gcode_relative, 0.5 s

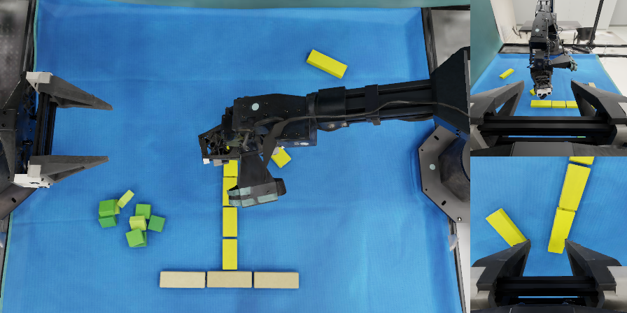R 31 -20 56, 0 0 -100, -21 98 0, 47. L 0 181 278, 0 -99 -10, -100 -1 1, 68. Camera -158 8 801, 23 -2 -97, 0 -100 2

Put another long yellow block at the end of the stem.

T1 G91 G1 X9.1 Y-42.6 Z9.7 A0.0 B0.0 C19.3 S47.7
T2 G91 G1 X0.0 Y0.0 Z0.0 A0.0 B0.0 C0.0 S67.6
